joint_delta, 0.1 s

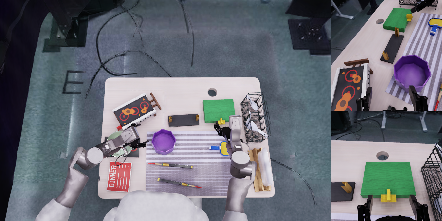R joints -17 4 12 -105 -6 31 16, 450 -301 95, 82 3 -57, 4 -100 1, 70. L joints 8 35 20 -115 1 27 -37, 387 72 153, 47 -67 -57, -87 -46 -17, 70. Camera 74 -17 1281, 35 -1 -94, -1 -100 1

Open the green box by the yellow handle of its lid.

R497512489508520495482500 L450516602478561551444500
